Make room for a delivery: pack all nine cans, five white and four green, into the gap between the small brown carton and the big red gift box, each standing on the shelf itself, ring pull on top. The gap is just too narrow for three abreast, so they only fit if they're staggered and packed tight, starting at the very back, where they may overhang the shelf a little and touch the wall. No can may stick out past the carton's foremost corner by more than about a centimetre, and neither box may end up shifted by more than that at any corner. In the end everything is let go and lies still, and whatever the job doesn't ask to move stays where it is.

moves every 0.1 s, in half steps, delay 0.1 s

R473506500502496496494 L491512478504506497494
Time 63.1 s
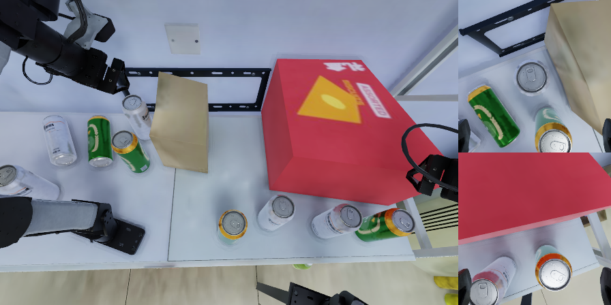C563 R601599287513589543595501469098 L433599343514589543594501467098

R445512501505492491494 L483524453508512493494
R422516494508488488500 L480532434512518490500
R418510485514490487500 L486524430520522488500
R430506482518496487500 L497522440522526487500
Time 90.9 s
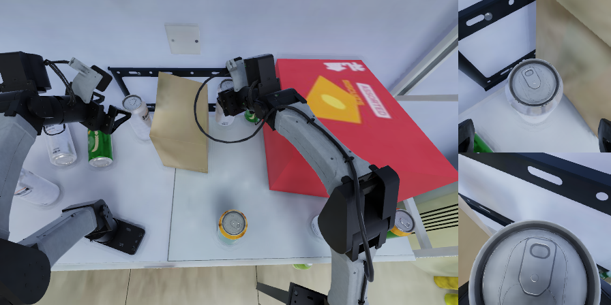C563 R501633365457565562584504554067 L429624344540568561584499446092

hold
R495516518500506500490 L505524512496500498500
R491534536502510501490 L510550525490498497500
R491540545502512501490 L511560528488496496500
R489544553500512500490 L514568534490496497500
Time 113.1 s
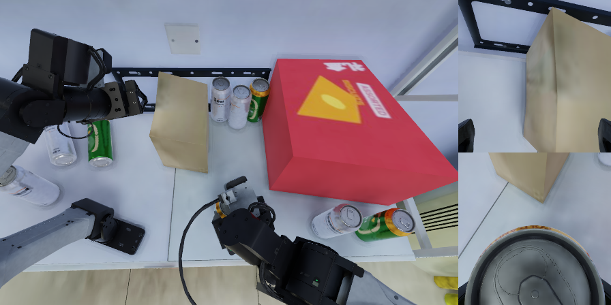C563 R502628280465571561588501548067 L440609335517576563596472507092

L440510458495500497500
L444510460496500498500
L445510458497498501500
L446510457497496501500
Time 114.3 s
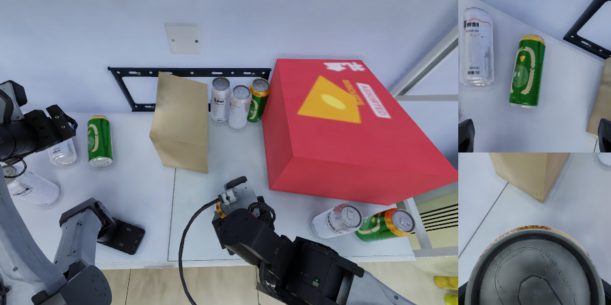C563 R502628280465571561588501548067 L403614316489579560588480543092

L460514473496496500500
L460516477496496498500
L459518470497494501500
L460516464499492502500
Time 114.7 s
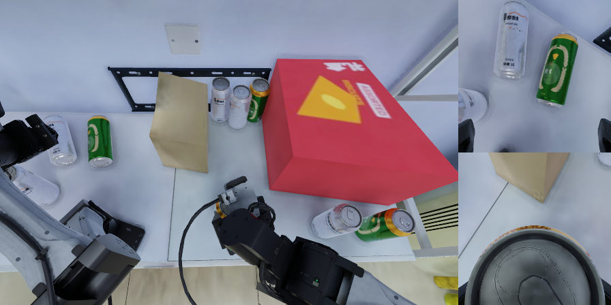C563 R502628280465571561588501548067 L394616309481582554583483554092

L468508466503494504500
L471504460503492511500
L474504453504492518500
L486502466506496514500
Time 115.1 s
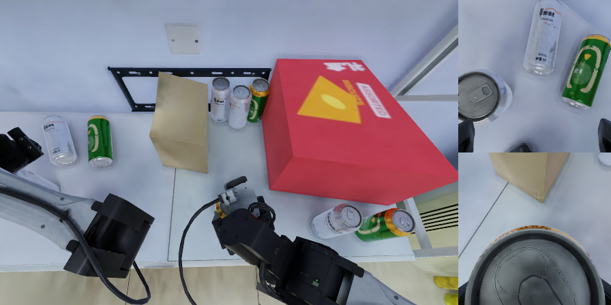C563 R502628280465571561588501548067 L386618300471583548575488565092

L483504467507496522500
L479506471507498526500
R495500522497496501490 L476516472507494526500
R492500547495492502490 L476516485505498525500
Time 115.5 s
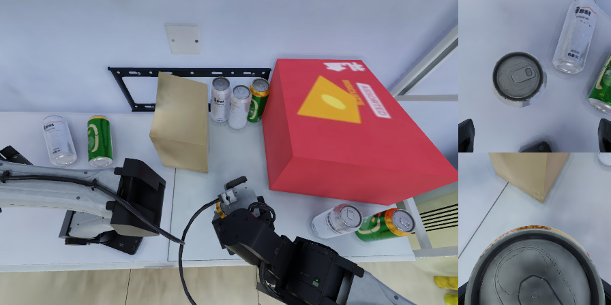C563 R502628281465571561588502548067 L383622291459580543566494575092

R491500574493488501490 L484504505507508522500
R487508583494484499490 L486492513507510517500
R483514577492478498490 L488484514508510515500
R482516571492478498490 L492484516508510511500
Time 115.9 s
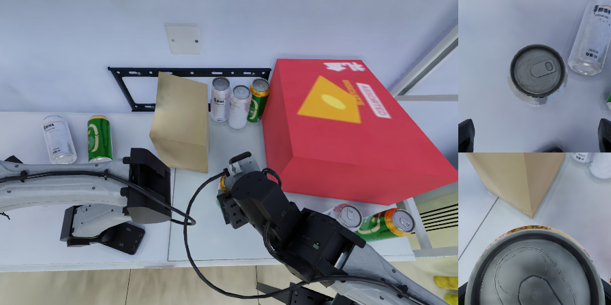C563 R504626293464572560588503548067 L381625288453578541564499576092

R482514571494478499490 L495486515509508509500
R482512576496480503490 L495488515509508509500
R484512579496482503490 L495488515507508508500
R486514580497486501490 L495488515507508508500
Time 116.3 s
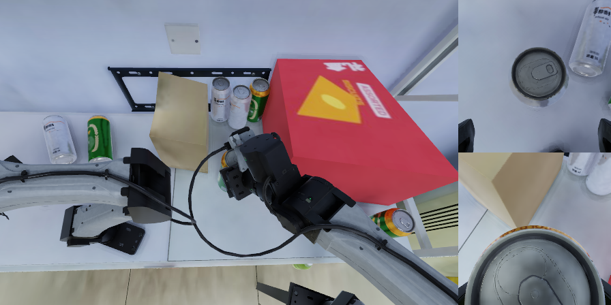C563 R505627307462573557585504552067 L381625288452578541565500576092

R486514580497486501490 L497488514508508506500
R483514552497488501490 L495488513508506506500
R484518553496488503490 L497488514508508506500
R486524558495488502490 L497488514508508506500
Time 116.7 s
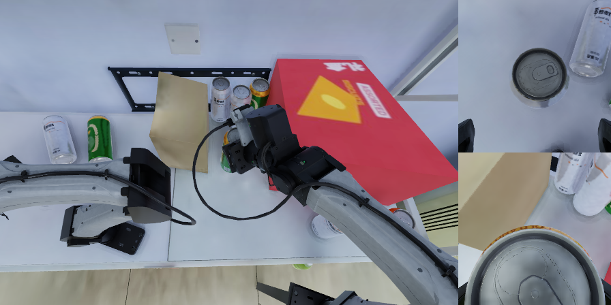C563 R506627321463573557585502553067 L381625288452578541565500576092

R488528572495488502490 L497488514508508506500
R487526579498488504490 L497488514508508506500
R484522571502486505490 L497488514508506506500
R473512558504482506490 L497488514508506506500
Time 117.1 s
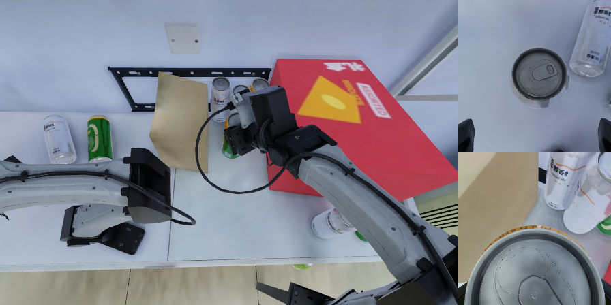C563 R506628333462573557584501554067 L381625288452578541565500576092

R467506548504482509490 L497488514508506506500
R468504531504484509490 L497488514508506506500
R470512523503486508490 L497488514508506506500
R475522519499488506490 L497488514508506506500
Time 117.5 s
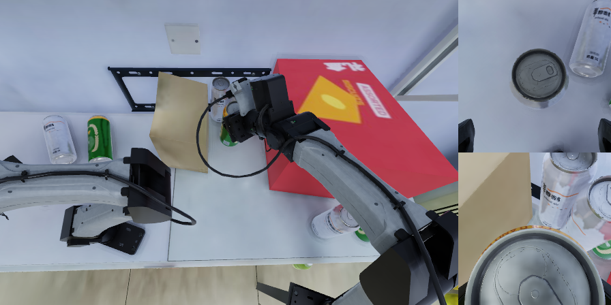C563 R505628341459570559582500557067 L381624289452577542566500575092

R474526520497490505490 L497492510506504505500
R475526519497490505490 L499494506
R476522517497492505490 L500498504
R478518516499492506490
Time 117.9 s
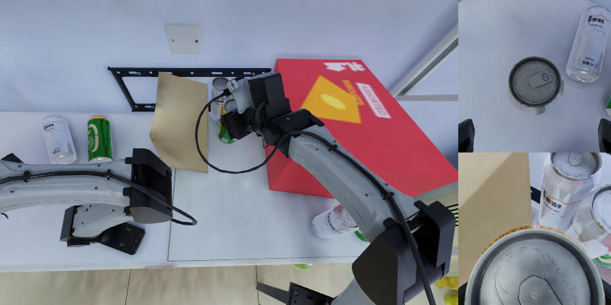C563 R503630344458570558581500558067 L380623290451575544567500574092

R478516516499492506490
R480518508499492506490
R482520504497492505490
R482520500497492505490
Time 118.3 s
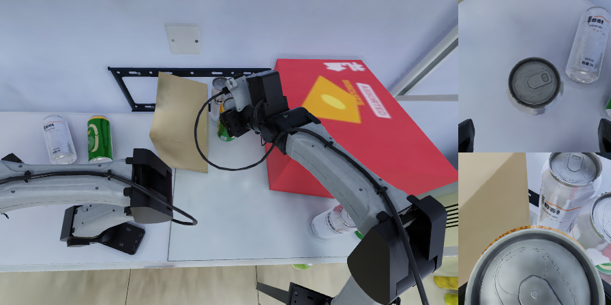C563 R503630347458569559581499559067 L380623290451575545567500574092

R483520498495492504490
R483522498495492504490
R483522498495492506490
R483522498495492506490
R484522496495492506490
R485520499495492504490
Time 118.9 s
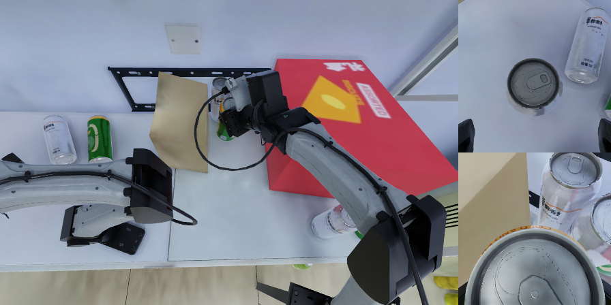C563 R502630347458569559581499559067 L380623290451574545567499574092

R485520499495492504490
R470544507494492508490 L489520503499498497500
R452570514491492509490 L480540508498496495500
R450574515491492509490 L478544507496496494500
R451562517493494510490 L468550506495490497500
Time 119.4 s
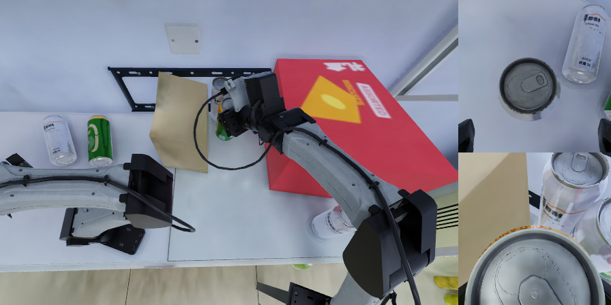C563 R501634349457569558580499559067 L380627292454575547569497572092

R451540517497494514490 L459558506495488502500
R453512517502494514490 L462548503495490502500
R459514510502492514490 L462544501495488502500
R465532498496492512490 L456542502495488502500
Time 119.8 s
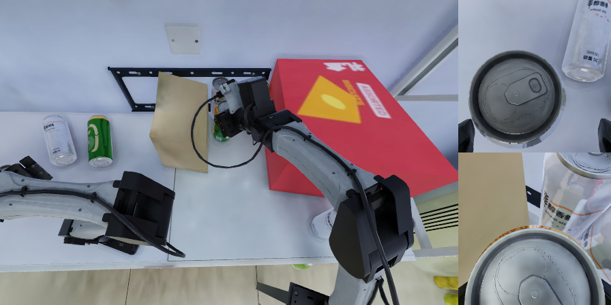C563 R499640352457569558581500559067 L378637295456577547569496572092

R472552488492494507490 L463544501494490499500
R479568480488494505490 L470534498496490500500
R481574477487494504490 L472506493496490507500
R481576475487494504490 L479490494498492513500
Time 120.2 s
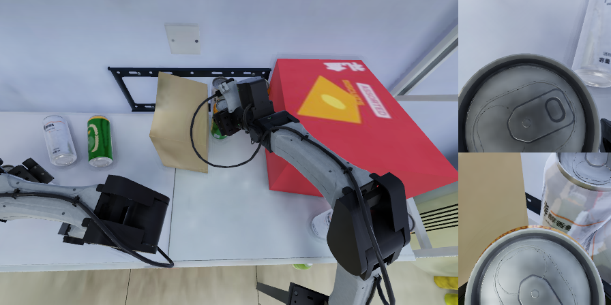C563 R498641354455566560580500559067 L374643297457578546568495573092

R489580469484494501490 L486490493497492510492
R495584466479496498490 L490494493496494507492
R501586462478496495490 L494500495496496503460
R505584460475498492490 L495500497497498501460
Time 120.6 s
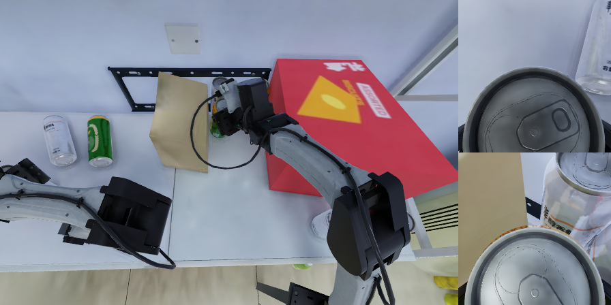C563 R497641355454564561580500560067 L373642297453575546568497574076

R508578453473498491514 L495502497497498501460
R511572447471498490509 L495502497497498501460
R507550447477498493508 L482492500499498506460
R507528452480500494500 L467482503502498510460
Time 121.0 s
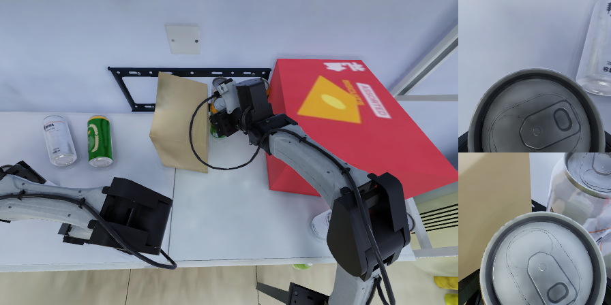C563 R496640354453564561580500560076 L373642297453575546567498574067

R523514438482498495500 L473444509502500514490
R537510427483496498500 L479406514501502516490
R548506419484498496510 L512382529499512515490
R551502423485500495510 L535364541498518517490
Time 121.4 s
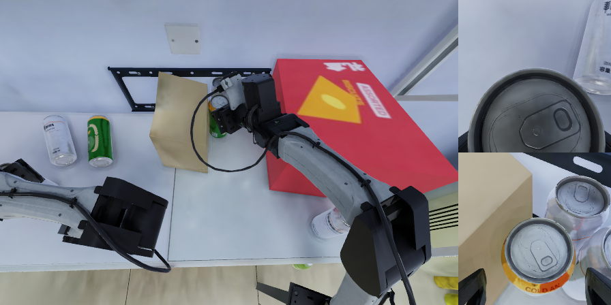C563 R498629351452558566580498560078 L373639298456577546569497572067

R537530440481498493505 L522390536502516519490
R523564451476496490500 L504428522506506514490
R512600459469496486500 L481458506506496510490
R509618460464496486500 L476460503505494512490
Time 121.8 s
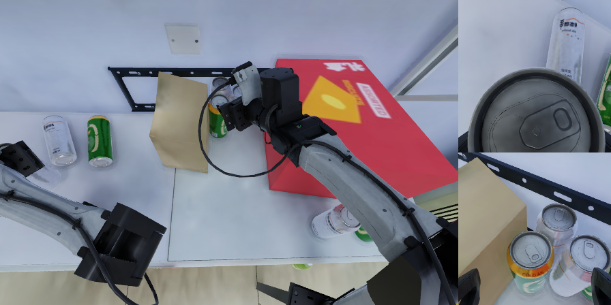C563 R503616347451551571581496559085 L380628304460576550577499563067

R508616462464496486500 L470456505506494514490
R507614461464496486500 L470452505508494520490
R507614461464496486500 L470450505507496522490
R507614461464496486500 L470450505507496522490
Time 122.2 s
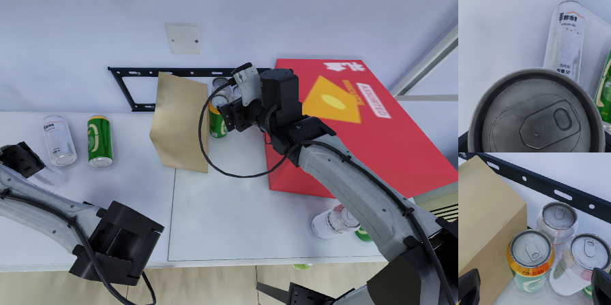C563 R503616347451551571581496559085 L380630304462578550577497564067

R507614461464496486500 L470450507508496520490
R507614461464496486500 L470450507508496520490
R507606463468496488500 L470450507507496522490
R505584473473496491500 L470450505507496522490
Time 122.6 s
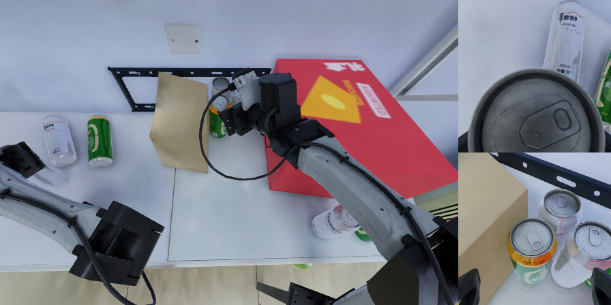C563 R504622345453556568581497559085 L380630304462578550577497564067

R501558480481498493500 L470450505507496522490
R498536486487496495500 L470450507508496520490
R499528488488498496500 L470450507508496520490
R499528488488498496500 L470450507507496522490
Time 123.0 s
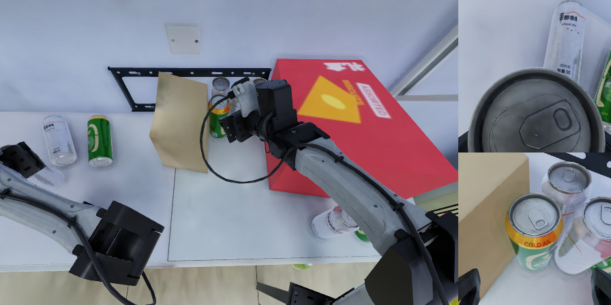C563 R504627344454560565581498559085 L380630303462578549577497564067

R499528488490498497500 L470450505507496522490
R498526490490498497500 L470450507507496522490
R498526490490498497500 L470450507508496520490
R498526490490498497500 L470450507508496520490
R498526490490498497500 L470450507507496522490
R498526490490498497500 L470448507507498522490
R500524491490498497500 L470450507507498522490
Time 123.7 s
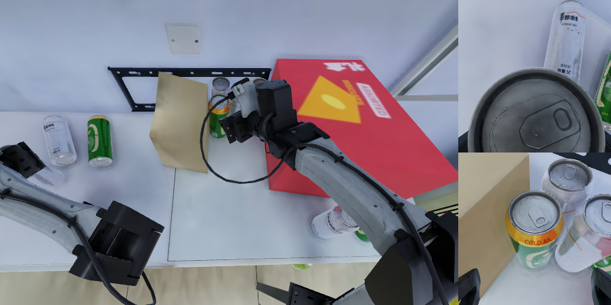C563 R504628343454561564581499559085 L380630303462578549576497564067

R499520493492498498500 L470450507507498522490
R500510496 L470448507507498522490
R499502497 L470448507507496522490
L470448507507496522490
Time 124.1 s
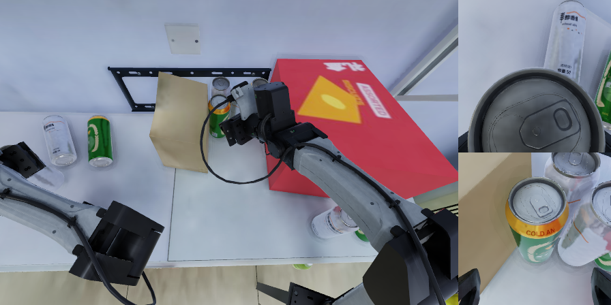C563 R504630342454564562580500560085 L380630303462578549576497565067

L470448507507498522490
L470448507509498522490
R496470491504500502507 L481438511508498524490
R492440485506502505507 L493426514508496524490
R493412478510504507500 L503418515508496524490
R492400480514504507500 L500416513510494525490
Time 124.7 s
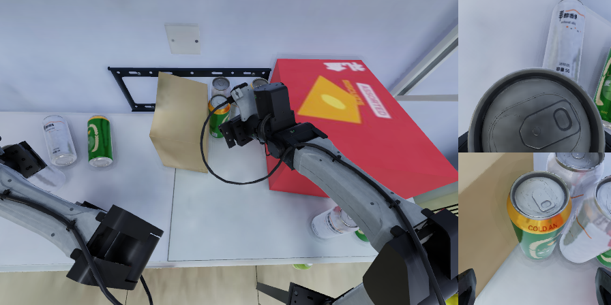C563 R504631341454566560580501560091 L381629304462579549577497564067

R491366457516506508500 L512398524514498525490
R492350433514510507500 L526386538517506524490
R510370418507510504500 L534382549516512522490
R528394415504512502500 L527388548518510518490
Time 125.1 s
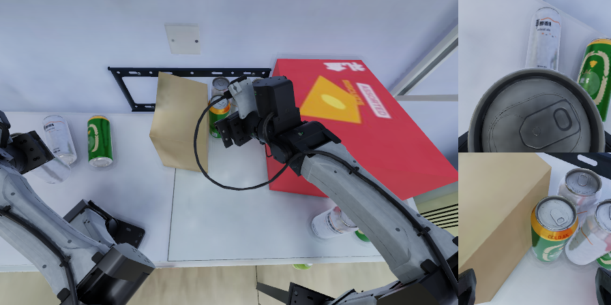C563 R501616334452562563579500561091 L389621309464577553583500556067

R548428419497512496500 L518402540515506514490
R561450428496510495500 L515408537514506512490
R570462433496506495500 L518408536516508513490
R577466434 L523402539520510514490
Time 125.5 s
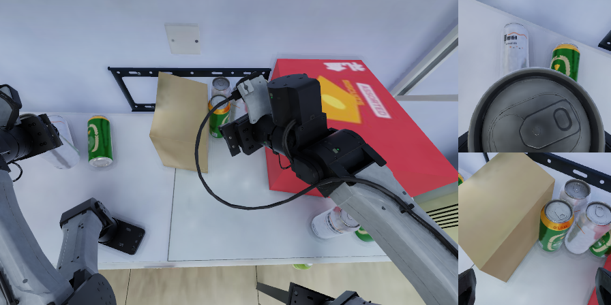C563 R506603322453561564580499559091 L398613315472577557590500544067

R561474450 L510410530521504515490
R563478451 L511410531522504514490
R565484448 L515410532521504511490
R576486440 L526404538521510511490
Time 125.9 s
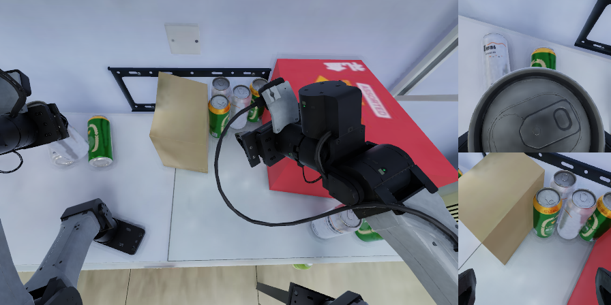C563 R515599315455562564582499557091 L405607318479577561594500533067

R559482451 L516412535524506510490
R555484449 L517414533525504508490
R559494447 L524416532523506507490
R572502438499500497500 L536408539523510507490
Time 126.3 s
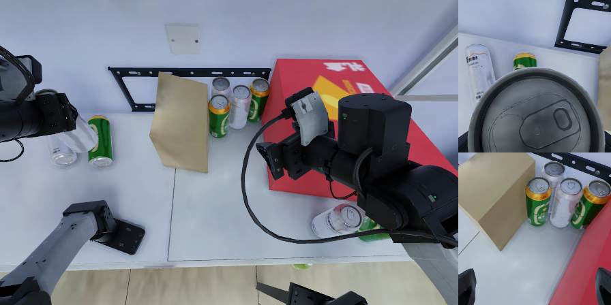C563 R525597308456562565582499557091 L413601321487577563598499521067

R553496449 L523414539526504506490
R551496445 L521416538527502505490
R555506445498498499500 L528418537525502504490
R568516438496502498500 L542412541525506504490
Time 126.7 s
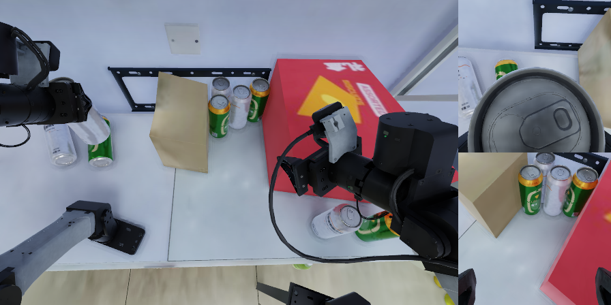C563 R535596301457562566583499555091 L421597325495578563600499509067

R547510448 L530416538527504500490
R543514446498500499500 L530420538528500498490
R548522446496502498500 L535424536525500499490
R560532439494506499500 L558418541526508498490
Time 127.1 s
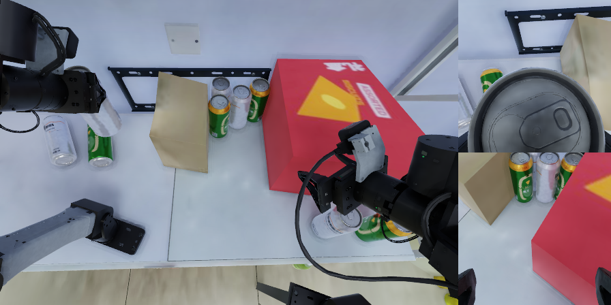C563 R545598294460563567585499552091 L430592327502578563600500498067

R542522449 L541424539527502496490
R535526448496504500500 L539426538527498496490
R538536448493506501500 L544426536529500497490
R551546440490512502500 L560422542530504495490
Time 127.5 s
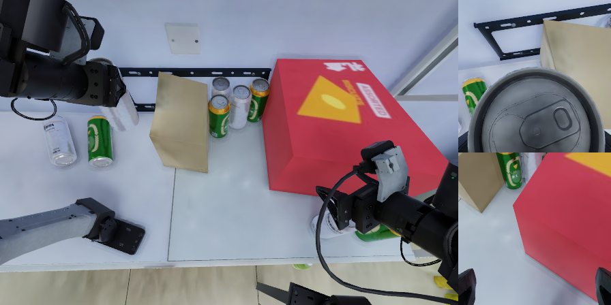C563 R554602288464564568588500547091 L441588330509578562599499487067

R534534450493508501500 L545428539529500492490
R525534452493506501500 L546428542531498491490
R525538450491506500500 L552422542535498489490
R539548446489514499500 L567416545537502485490
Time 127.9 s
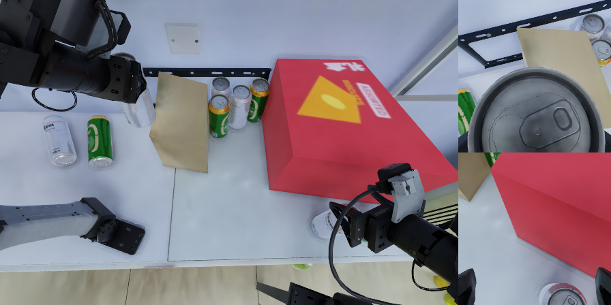C563 R562607281470566569592501538091 L452586331514578561597500477067

R528540454491510500500 L560418546536500482490
R519538454494508499500 L563420548536500482490
R517538453494508499500 L569420544536500482490
R522542448492512498500 L584420543537504481490
